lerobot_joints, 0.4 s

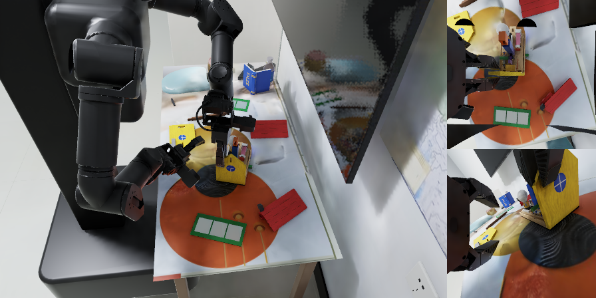R joints 11 -36 67 -106 -126 -18 3, 173 68 64, 45 74 -50, -64 -12 -76, 96. L joints -71 17 -112 -103 145 8 69, 265 -55 112, -1 0 -100, -29 -96 0, 23. Camera 194 -895 1032, 7 70 -71, 100 -9 0
{"right_j1.pos": 10.6, "right_j2.pos": -36.5, "right_j3.pos": 66.8, "right_j4.pos": -106.3, "right_j5.pos": -126.4, "right_j6.pos": -18.5, "right_j7.pos": 3.1, "right_grip.pos": 89, "left_j1.pos": -70.9, "left_j2.pos": 17.3, "left_j3.pos": -112.1, "left_j4.pos": -102.9, "left_j5.pos": 145.0, "left_j6.pos": 8.5, "left_j7.pos": 68.5, "left_grip.pos": 22}

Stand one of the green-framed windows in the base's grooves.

{"right_j1.pos": 11.4, "right_j2.pos": -43.3, "right_j3.pos": 66.8, "right_j4.pos": -113.6, "right_j5.pos": -124.5, "right_j6.pos": -20.6, "right_j7.pos": -3.2, "right_grip.pos": 99, "left_j1.pos": -70.9, "left_j2.pos": 17.3, "left_j3.pos": -112.1, "left_j4.pos": -102.9, "left_j5.pos": 145.0, "left_j6.pos": 8.5, "left_j7.pos": 68.5, "left_grip.pos": 22}
